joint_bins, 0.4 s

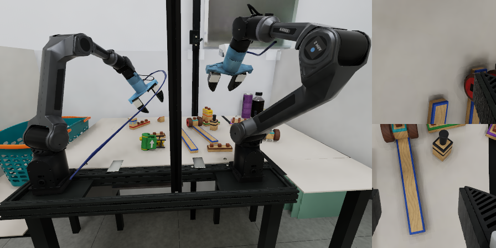R joints 16 41 -49 -9 61 13, 213 -258 237, 67 6 -74, 8 -100 0, 58. L joints -23 110 -89 -28 47 -27, 433 29 123, 31 -49 -82, 26 -79 56, 79. Camera -494 -54 318, 95 -8 -31, -9 -100 0

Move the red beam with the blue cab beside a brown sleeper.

128 128 128 128 128 128 159 138 124 130 145 137 179 212
